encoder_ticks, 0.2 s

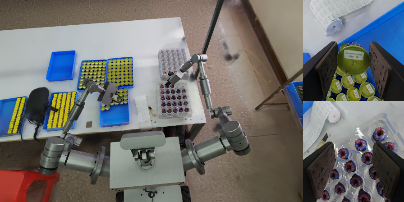R joints 141 -88 -75 -67 48 108 -35, 556 -193 173, 0 53 -85, 83 -47 -29, 41. L joints 51 95 -80 -93 -50 98 74, 469 178 135, 1 -49 -87, -86 45 -26, 33. Camera -180 -25 1315, 46 -2 -89, -9 -100 -2
3648,1042,1200,1280,2598,3272,1646,41,2633,3131,1136,988,1481,3160,2886,33

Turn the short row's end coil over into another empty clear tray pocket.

3583,984,1288,1252,2658,3251,1740,42,2649,3178,1064,1013,1426,3096,2875,28
